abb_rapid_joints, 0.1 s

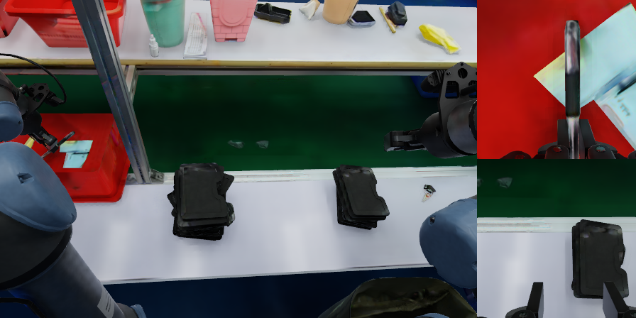R joints -71 -53 -111 -76 81 14, 373 -363 439, 51 0 -86, 2 -100 1, 42. L joints -58 -106 -98 -62 82 64, 587 468 157, 11 -9 -99, -55 -84 2, 9. Camera 1 4 904, 59 -8 -81, -5 -100 6
T_ROB_R: MoveAbsJ [-71.3,-52.7,-111.1,-76.5,80.9,14.0], vmax, fine, tool0;
T_ROB_R: g_MoveTo 42.2;
T_ROB_L: MoveAbsJ [-58.4,-106.3,-98.5,-62.5,82.3,63.7], vmax, fine, tool0;
T_ROB_L: g_MoveTo 8.8;

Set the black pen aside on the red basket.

T_ROB_R: g_MoveTo 41.7;
T_ROB_L: MoveAbsJ [-58.3,-106.0,-98.8,-61.5,83.1,57.6], vmax, fine, tool0;
T_ROB_L: g_MoveTo 0.0;
